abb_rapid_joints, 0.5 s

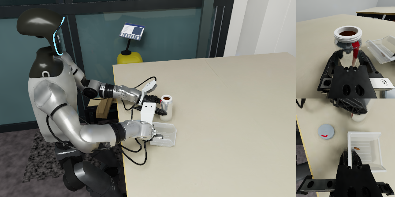R joints -46 -55 52 13 38 19 43, 336 -108 24, 32 64 -70, 92 -37 7, 8. L joints -35 7 -16 32 -12 8 -19, 427 -1 47, 79 -58 -19, -59 -81 0, 52. Camera 184 -802 689, 16 80 -57, 98 -19 0
T_ROB_R: MoveAbsJ [-46.3,-55.1,52.5,13.0,37.9,19.4,42.8], vmax, fine, tool0;
T_ROB_R: g_MoveTo 8.3;
T_ROB_L: MoveAbsJ [-35.0,7.5,-15.5,31.9,-12.2,7.5,-18.6], vmax, fine, tool0;
T_ROB_L: g_MoveTo 52.4;

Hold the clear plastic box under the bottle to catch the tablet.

T_ROB_R: MoveAbsJ [-46.4,-55.1,52.5,13.0,38.0,19.6,43.0], vmax, fine, tool0;
T_ROB_R: g_MoveTo 33.7;
T_ROB_L: MoveAbsJ [-35.0,7.4,-15.6,31.9,-12.3,7.7,-18.6], vmax, fine, tool0;
T_ROB_L: g_MoveTo 81.4;
